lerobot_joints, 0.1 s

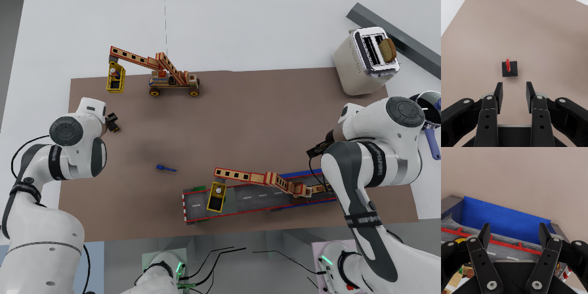R joints -55 -31 63 -117 28 101 -22, 461 -220 237, 0 0 -100, 38 -93 0, 67. L joints 16 0 -6 -124 18 150 -30, 618 579 166, 38 25 -89, 51 -86 -3, 34. Camera 324 140 934, 23 -2 -97, -5 -100 1
{"right_j1.pos": -55.4, "right_j2.pos": -30.9, "right_j3.pos": 63.1, "right_j4.pos": -116.9, "right_j5.pos": 27.5, "right_j6.pos": 100.6, "right_j7.pos": -21.9, "right_grip.pos": 77, "left_j1.pos": 15.9, "left_j2.pos": 0.4, "left_j3.pos": -6.5, "left_j4.pos": -124.3, "left_j5.pos": 17.8, "left_j6.pos": 149.5, "left_j7.pos": -30.4, "left_grip.pos": 38}

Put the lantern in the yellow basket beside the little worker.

{"right_j1.pos": -55.4, "right_j2.pos": -30.9, "right_j3.pos": 63.1, "right_j4.pos": -116.9, "right_j5.pos": 27.5, "right_j6.pos": 100.6, "right_j7.pos": -21.9, "right_grip.pos": 77, "left_j1.pos": 16.5, "left_j2.pos": 6.9, "left_j3.pos": -5.3, "left_j4.pos": -120.0, "left_j5.pos": 20.5, "left_j6.pos": 152.8, "left_j7.pos": -33.8, "left_grip.pos": 39}
